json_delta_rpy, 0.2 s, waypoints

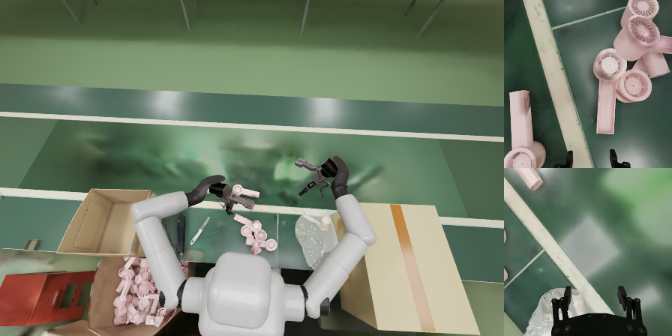R 505 -305 136, -7 28 -96, 73 -64 -24, 71. L 396 93 90, -8 -20 -98, -95 30 2, 57. Camera 72 -28 1256, 44 2 -90, 5 -100 0

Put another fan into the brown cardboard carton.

{"right": {"position": {"x": -0.1, "y": -0.2, "z": -0.1}}, "left": {"position": {"x": -17.4, "y": -13.3, "z": -3.7}, "rotation": {"roll": 0.4, "pitch": -0.3, "yaw": -2.0}, "grip": 0.81}}
